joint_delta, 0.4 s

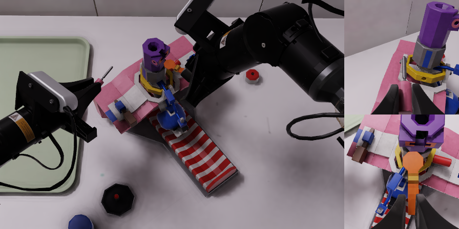R joints 34 103 -89 13 56 -31, 347 -25 234, 25 43 -87, 86 -50 -1, 8. L joints -5 87 -26 50 -49 -34, 336 145 203, 71 -64 -29, -63 -76 13, 11. Camera -28 -8 864, 43 2 -90, 2 -100 -1

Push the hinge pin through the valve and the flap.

R499498502494489501492 L504384551644444425489
